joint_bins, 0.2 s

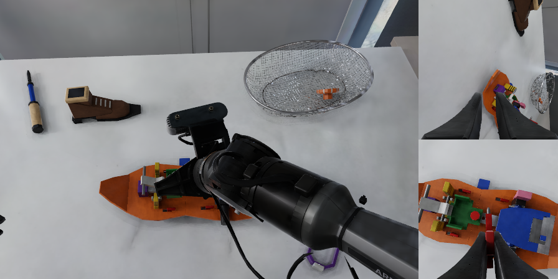R joints 47 104 -76 -18 40 40, 349 -7 153, 48 17 -86, 29 -96 -3, 6. L joints 33 67 -29 -61 52 10, 263 297 172, 65 -37 -67, 58 -33 74, 15. Camera 83 -6 643, 56 -2 -83, -3 -100 0

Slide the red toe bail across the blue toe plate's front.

112 125 148 113 119 155 0 128 128 128 128 128 128 39
